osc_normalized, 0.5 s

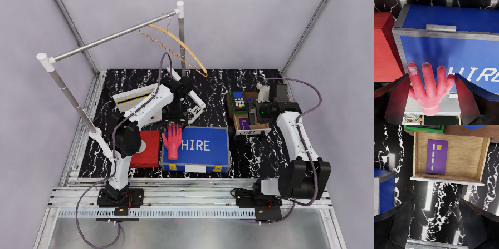R 311 -306 158, 52 9 -85, 15 -99 -1, 67. L 283 68 135, 0 0 -100, 2 -100 0, 63. Camera -171 12 947, 50 0 -86, 0 -100 0

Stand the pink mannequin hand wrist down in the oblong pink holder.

[0.000, 0.000, 0.000, 0.000, 0.000, 0.000, -0.59, 0.118, 0.130, 0.068, 0.026, -0.209, 0.034, -0.11]
